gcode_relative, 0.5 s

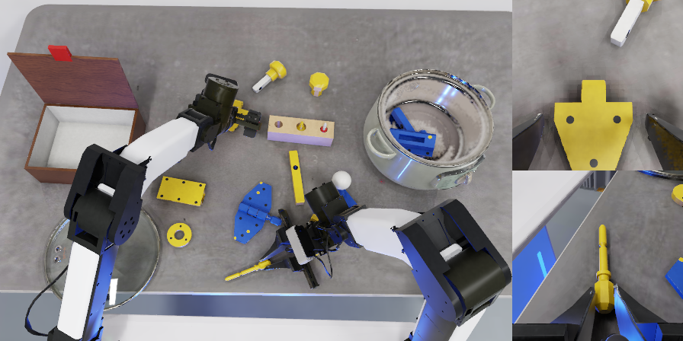R 185 -26 12, -31 79 -53, 93 37 0, 15. L 538 56 23, 62 -21 -76, -32 -95 0, 81. Camera 2 1 882, 41 0 -91, 1 -100 1

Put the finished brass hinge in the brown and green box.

T1 G91 G1 X0.0 Y0.0 Z0.0 A0.0 B0.0 C0.0 S0.0
T2 G91 G1 X7.2 Y-2.8 Z-9.1 A0.0 B0.0 C0.0 S81.5
